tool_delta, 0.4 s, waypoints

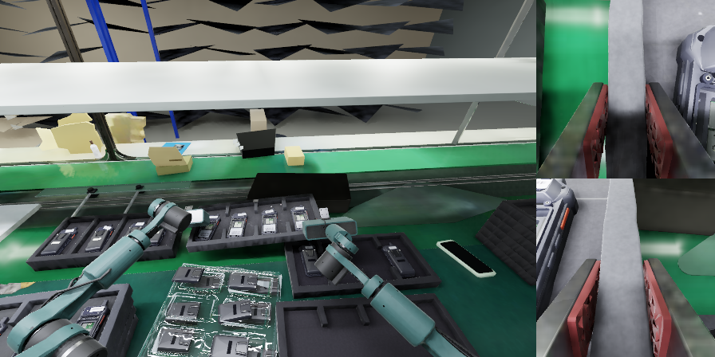R 189 573 567, 1 56 83, 99 -9 5, 19. L -279 616 590, 4 82 57, 99 -9 6, 17. Base. Camera 709, 0 56 83, 100 0 0

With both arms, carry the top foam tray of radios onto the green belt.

R465496524500500500481 L476496535500500500483
